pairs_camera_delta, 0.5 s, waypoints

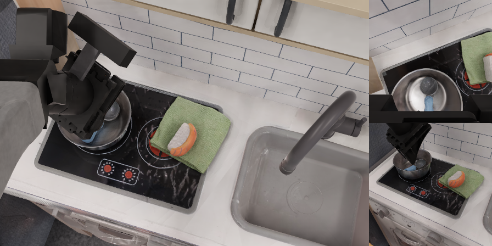R -150 -5 732, 27 -1 96, 78 59 -22, 33. Camera 812, 0 -36 -93

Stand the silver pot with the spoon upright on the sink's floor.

position x=+27 y=+24 z=-22 rotation rx=+4.6 ry=-1.5 rz=+0.8 grip=+2
